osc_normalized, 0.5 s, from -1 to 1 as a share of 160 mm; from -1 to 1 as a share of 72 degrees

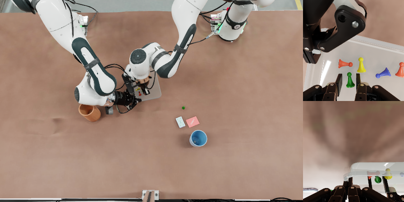R 488 -58 30, -16 73 -67, -98 -21 0, 4. L 417 -32 14, 0 1 -100, -91 -42 0, 29. Camera 866 32 1037, -35 -2 -94, 0 100 -2

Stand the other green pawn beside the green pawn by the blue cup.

[0.000, 0.000, 0.000, 0.000, 0.000, 0.000, 1.00, 0.007, 0.005, 0.000, 0.003, -0.003, 0.000, 0.39]
